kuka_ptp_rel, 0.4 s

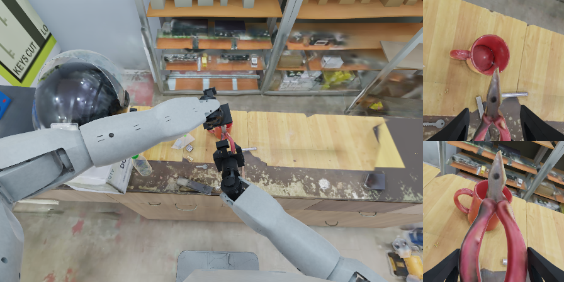R joints -5 -19 50 90 -19 -18 -42, 543 -5 145, 92 3 -40, 15 -95 28, 63. L joints 54 36 -83 -91 125 10 -52, 620 28 225, 44 -21 -87, 15 -94 30, 49. Torso joints -36. Base. Head 0 62. Camera 162 62 892, 48 0 -88, 2 -100 1

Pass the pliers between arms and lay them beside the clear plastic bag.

R: PTP_REL {A1 -0.05, A2 0.00, A3 0.00, A4 0.13, A5 0.08, A6 0.00, A7 0.00}
R: GRIP(21.4)
L: PTP_REL {A1 0.00, A2 -0.03, A3 -0.02, A4 0.04, A5 -0.04, A6 0.05, A7 -0.04}
L: GRIP(50.2)
